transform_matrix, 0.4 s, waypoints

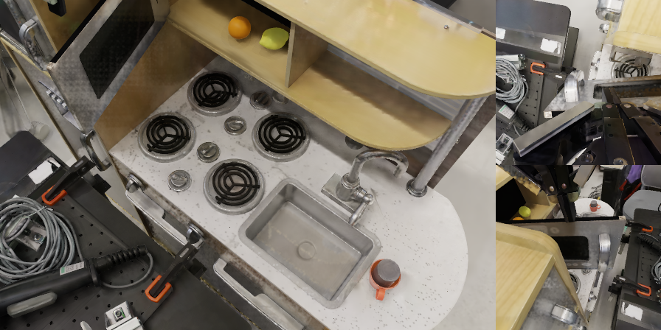R 445 197 444, -16 10 -98, 96 26 -13, 1. Camera 239 -364 913, 37 34 -87, 68 -74 0
matrix: -0.245 0.956 -0.164 0.445 0.959 0.264 0.101 0.197 0.139 -0.132 -0.981 0.444; gripper: 0.001

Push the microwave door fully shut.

matrix: -0.206 0.964 -0.166 0.445 0.963 0.230 0.142 0.214 0.175 -0.131 -0.976 0.404; gripper: 0.002
